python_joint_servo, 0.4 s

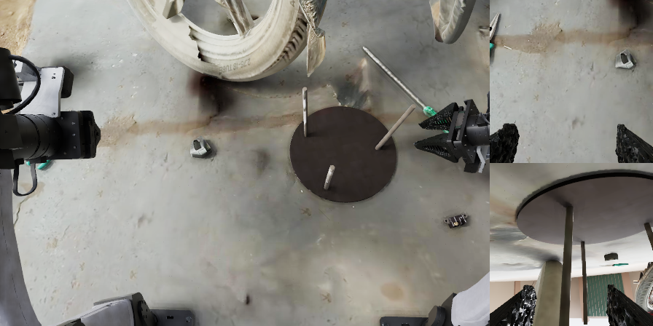R joints -20 110 80 -63 -50 92, 368 -274 108, 23 72 -65, -92 37 9, 49. L joints 12 77 100 -85 5 9, 275 328 304, 47 1 -88, 3 -100 0, 67. Camera -2 6 854, 38 9 -92, 3 -100 -8
right.servo_j([-0.350, 1.921, 1.402, -1.103, -0.865, 1.612])
right.gripper.move(0.049)
left.servo_j([0.218, 1.345, 1.739, -1.477, 0.093, 0.162])
left.gripper.move(0.067)

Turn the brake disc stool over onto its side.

right.servo_j([-0.344, 1.935, 1.425, -1.100, -0.914, 1.644])
right.gripper.move(0.050)
